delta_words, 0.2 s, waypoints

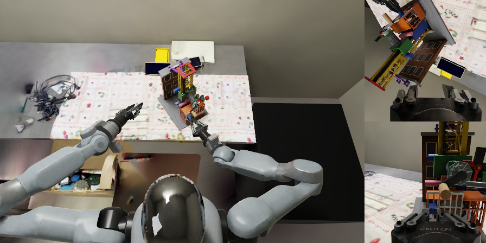R 37 1116 544, -52 24 82, 85 0 53, 14. L -208 917 517, 38 45 81, -85 51 12, 50. Camera 1221, 0 90 43, 100 0 0

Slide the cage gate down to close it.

R left 1 down 14 away 1 tipaway 0 close 14 L right 0 tipaway 0 open 1
